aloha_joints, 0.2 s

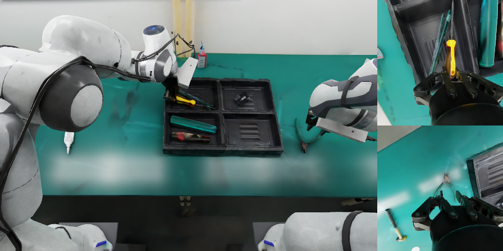R joints -11 -2 -11 -153 0 151 1, 387 -487 93, 0 0 -100, 41 91 0, 44. L joints -20 36 -5 -106 -11 142 -89, 577 41 29, -5 -17 -98, -96 29 0, 30. Camera 2 -6 847, 47 -1 -88, 0 -100 1
[-0.340, 0.631, -0.086, -1.848, -0.197, 2.478, -1.545, 0.34, -0.195, -0.038, -0.198, -2.673, -0.003, 2.637, 0.015, 0.50]

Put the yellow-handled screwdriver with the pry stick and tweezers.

[-0.333, 0.626, -0.089, -1.856, -0.201, 2.479, -1.535, 0.00, -0.195, -0.038, -0.198, -2.673, -0.003, 2.637, 0.015, 0.50]
